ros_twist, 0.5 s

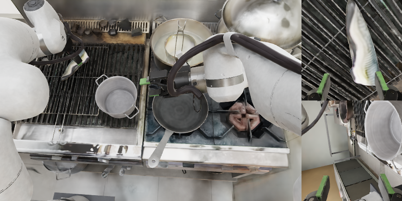R 435 57 264, 0 94 -34, -3 -34 -94, 73. L 656 421 120, 11 -1 -99, 65 76 7, 69. Camera 71 -7 928, 43 6 -90, 7 -100 -3

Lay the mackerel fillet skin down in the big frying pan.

right_twist: {linear: {x: 0.002, y: 0.014, z: 0.019}, angular: {x: 0.32, y: 0.00, z: 0.00}}
right_gripper: {position: 0.072}
left_twist: {linear: {x: 0.018, y: 0.013, z: -0.018}, angular: {x: -0.04, y: 0.04, z: 0.26}}
left_gripper: {position: 0.070}
